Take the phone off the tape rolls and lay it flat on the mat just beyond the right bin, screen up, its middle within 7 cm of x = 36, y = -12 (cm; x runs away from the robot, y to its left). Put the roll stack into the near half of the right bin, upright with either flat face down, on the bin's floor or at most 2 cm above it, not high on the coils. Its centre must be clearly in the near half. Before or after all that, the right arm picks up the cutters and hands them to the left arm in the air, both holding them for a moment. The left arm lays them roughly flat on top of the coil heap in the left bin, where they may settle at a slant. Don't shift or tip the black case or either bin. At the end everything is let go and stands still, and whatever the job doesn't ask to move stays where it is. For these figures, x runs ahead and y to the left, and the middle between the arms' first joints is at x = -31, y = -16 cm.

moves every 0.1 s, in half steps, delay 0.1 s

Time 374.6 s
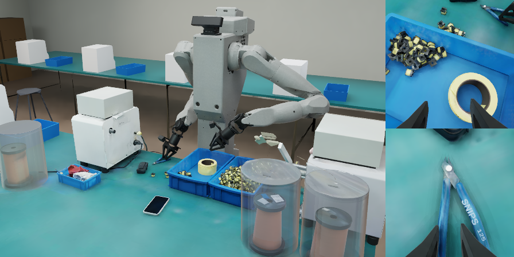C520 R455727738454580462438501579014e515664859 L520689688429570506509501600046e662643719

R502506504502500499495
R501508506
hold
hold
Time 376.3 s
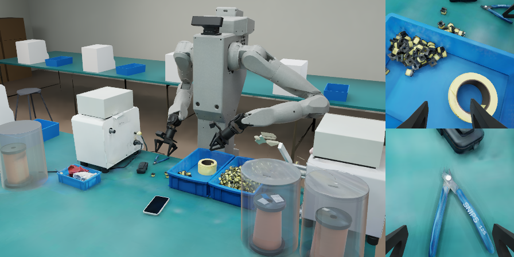C520 R451721742466579449418501557089e489657874 L520689688429570506509501600046e662643719

R493504508499486503500
R494502505499494503500e461488511
Re478494505
hold
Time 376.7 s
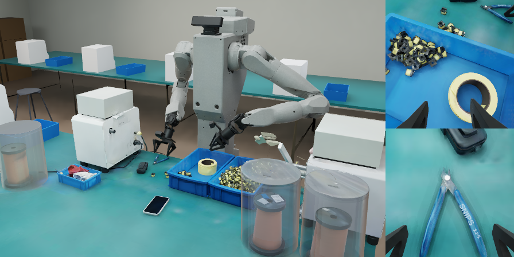C520 R449722743469578446414500551089e482654877 L520689688429570506509501600046e662643719

hold
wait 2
R502512499500494500500
R501522497500490500500
R498526501502490499500
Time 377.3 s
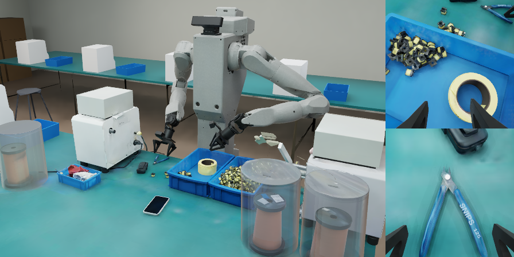C520 R450723743470579446413501549089e480654877 L520689688429570506509501600046e662643719

R493516499501494502500
R496512497e470498500
R499512498e472498499
R498516501
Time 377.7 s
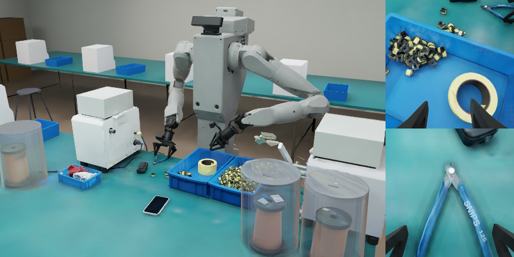C520 R451727743473579445411501545089e475653877 L520689688429570506509501600046e662643719

R493512499
R495508498
R496506497
R497506499e484498499
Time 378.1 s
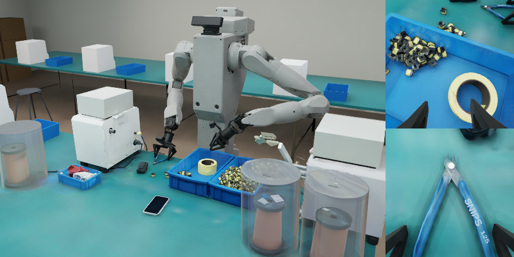C520 R450729743473579445411501545089e473653876 L520689688429570506509501600046e662643719

R497504499e484498499
R498504501
R494504501
R496504502
